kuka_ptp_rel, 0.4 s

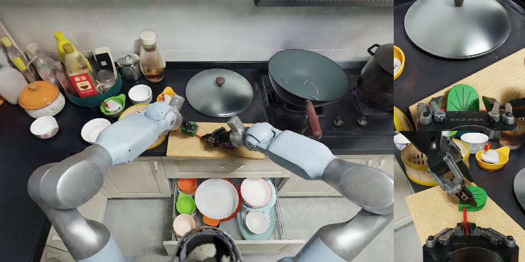R joints -97 -58 62 100 117 -11 -18, 573 -8 34, 41 65 -64, 85 -53 0, 6. L joints 91 75 -59 -88 -149 32 2, 627 45 52, 49 -31 -82, -52 -85 1, 75. Camera 2 18 891, 58 0 -82, 0 -100 0

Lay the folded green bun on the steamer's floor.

R: PTP_REL {A1 0.22, A2 -0.03, A3 0.01, A4 -0.10, A5 0.08, A6 -0.52, A7 -0.29}
R: GRIP(0.0)
L: PTP_REL {A1 0.81, A2 -0.08, A3 0.14, A4 -1.41, A5 0.18, A6 -2.32, A7 -0.91}
L: GRIP(33.6)
